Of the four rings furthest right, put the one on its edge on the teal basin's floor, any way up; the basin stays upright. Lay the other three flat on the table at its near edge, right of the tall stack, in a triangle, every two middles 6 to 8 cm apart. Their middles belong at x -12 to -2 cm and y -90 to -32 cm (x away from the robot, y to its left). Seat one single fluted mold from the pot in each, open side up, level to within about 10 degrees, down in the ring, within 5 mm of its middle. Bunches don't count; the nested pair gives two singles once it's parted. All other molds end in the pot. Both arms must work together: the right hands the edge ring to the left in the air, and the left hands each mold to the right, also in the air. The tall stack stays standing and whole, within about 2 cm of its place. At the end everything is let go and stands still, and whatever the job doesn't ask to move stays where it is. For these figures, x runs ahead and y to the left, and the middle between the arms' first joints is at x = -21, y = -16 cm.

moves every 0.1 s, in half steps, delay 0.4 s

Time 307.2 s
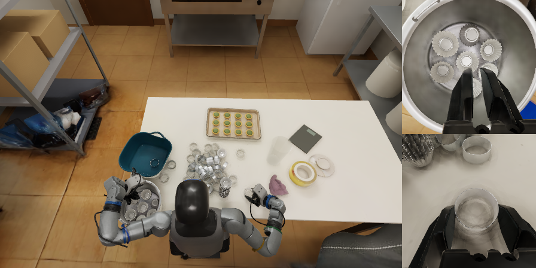C556 R554775343440558555567500574047e561740277 L422746326533594499550482416010e413702282

L488550470486516516500e506478509
Re506492500 L490544480494510510500
R500494500e508486498 L493534489502506506500
R498486501 L493532488
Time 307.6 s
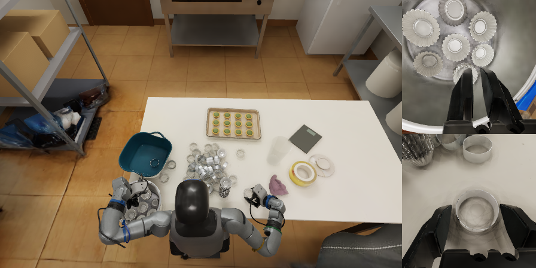C556 R553775343439558554567500574058e561740277 L421751319519597482539476411010e414700283

R499484502 L493530489
R499484502 L494526491
R501486502 L494518491
R502486501 L494514491e503490505
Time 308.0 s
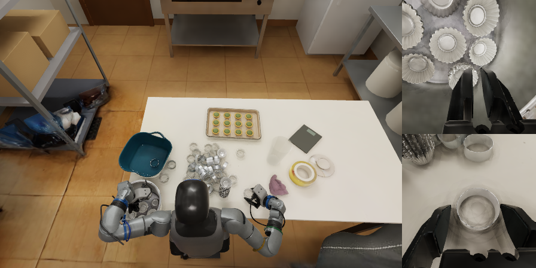C556 R553775342439558554566500575060e561739277 L419759315511596475533473409010e415698285

R503484503 L494514491e503490505
R502484501 L497510495
R501484502 L496508499
R501484502 L497510495
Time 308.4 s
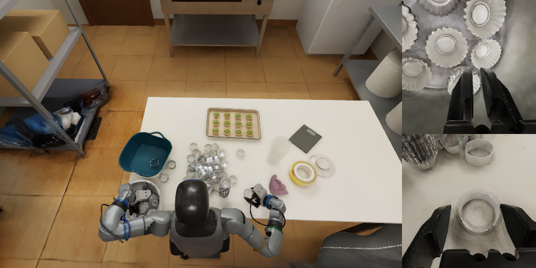C556 R553773342439558554566501575060e562738276 L419764314510596475533473410010e414698286

R501486502 L498510492
R501492502 L496504493
R501494502 L497502495
R501496502 L497500495
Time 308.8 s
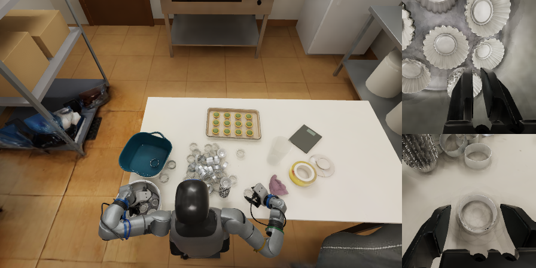C556 R553772342439558554567500575060e562737276 L418766314509596475533474409010e414697287

R501496502 L497500495
R502496501 L494500493
R501496502 L497500495
hold
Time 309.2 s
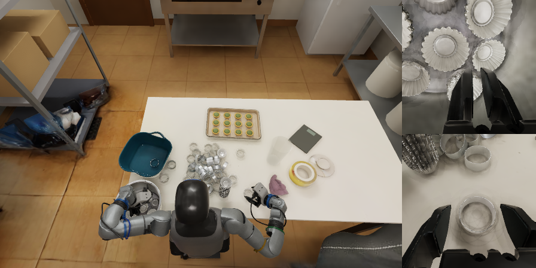C556 R553770342439558554567500575060e562737276 L419767314510596475532473409010e414697287

hold
hold
hold
L501506498
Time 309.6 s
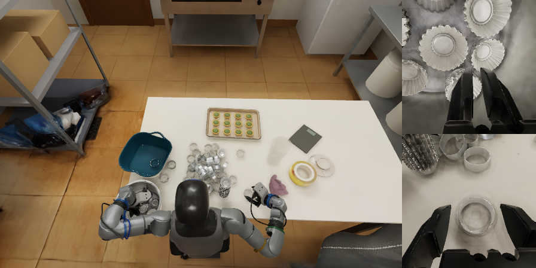C556 R553770343439558554567500575060e562736276 L418767313510596475533473410010e414697287

L503514497
L503524497
L506528498
L503528497
L501524498
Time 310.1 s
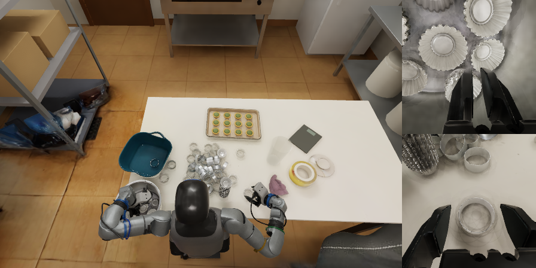C556 R553770343439558554567500575060e562736276 L418767313509596475533473410010e414697287

L501518496
L501512496
L499506498
hold
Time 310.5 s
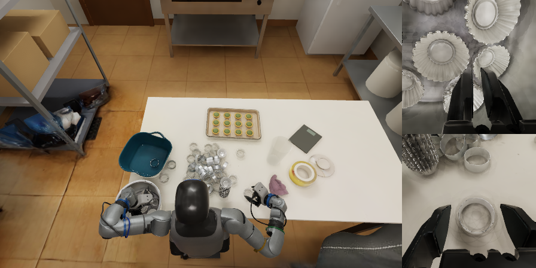C556 R553770343439558554567500575060e562736276 L419772312510596475534473410010e414699289

hold
hold
L502502499500500500489
L502502499500500500489
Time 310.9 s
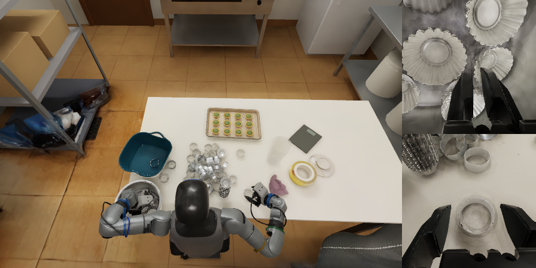C556 R553770343439558554567500575060e562736276 L419773312510596475534473410010e413699289

hold
hold
hold
hold
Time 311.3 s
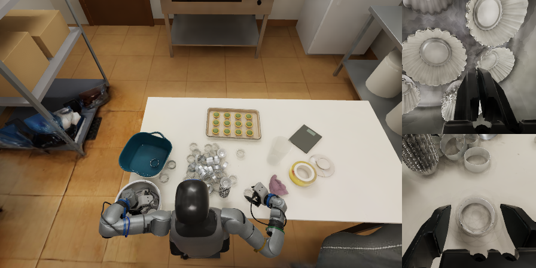C556 R553770343439558554567500575060e562736276 L419774312510596475534473410002e413699289

hold
L500492500
L500486500
L501466502
L500448506
L501446510
L503454510
L502472508
L501486504
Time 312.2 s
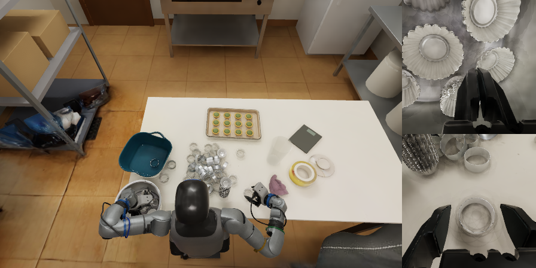C556 R553770343439558554567500575060e562736276 L419770312509596474534473410002e414698288

L501494504
L499496504
L499496502
L499496502
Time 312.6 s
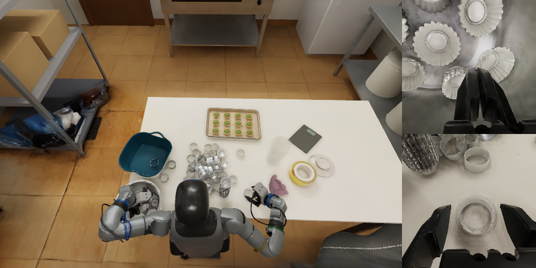C556 R553770343439558554567500575060e562736276 L419764312509596474534473410002e415696286

L501498502
L501498502
hold
hold
hold
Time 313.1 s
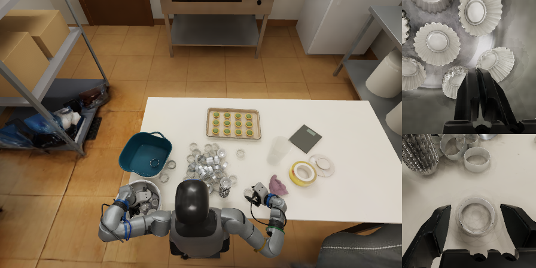C556 R553770343439558554567500575060e562736276 L419764313509596475534473410002e415696285

hold
R492492510506496500510 L501478504
R485484521512492499510 L500456508
R471472537522486498506 L502434516501498498498
R459468546526482497500 L504424522503496497498
R461472539522484498500 L504434522505496497498
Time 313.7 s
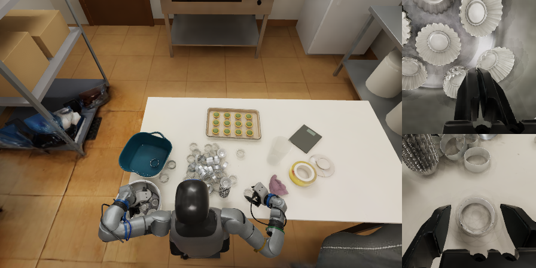C556 R553770343439558554566500575062e563737277 L419763313509596475534473410002e415696285

R461472539522484496500 L505456526510490491498e513476503
R457468547524482496500 L508472529513484486498e514476505
R457468547524484496500 L511478532516484483498
R456470545524484496500 L513480540521484480498
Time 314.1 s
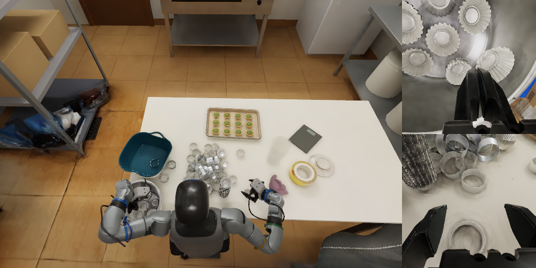C556 R549765349436552557562491578070e563738279 L420754315511596475534473410002e416695284

R455468547524484496500 L508484539521478480498
R463474539520486497500 L507490533516482483498e503494503
R463474539518486497500 L509488535515478479498e503492505
R461470546522486496500 L511484542520476476498
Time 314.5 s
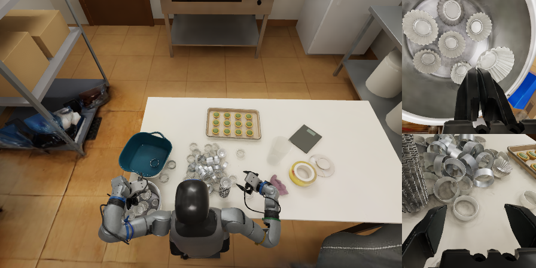C556 R541759358431544558553476581070e564741286 L421747320520596483541476412002e418692284

R458468551522486496500 L513478550528472474498
R461472546520486497500 L513482548526470472498
R465476540518488497500 L512482546523470471498
R467478538518488497500 L511482549523470471498
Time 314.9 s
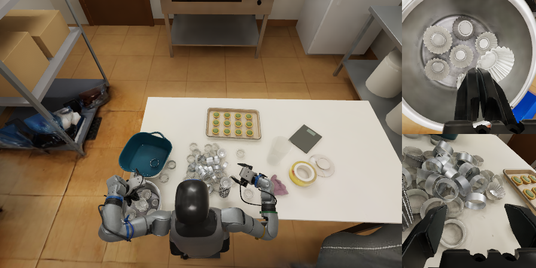C556 R534752366426537557545464582070e564742294 L423745326533594496549480415002e418691284

R468480535516490498500 L511482549523470471498
R470482533515490496500 L511482547523470471498
R471484531514492496500 L511482547523468471498
R472484528514492496500 L511482547523468471498
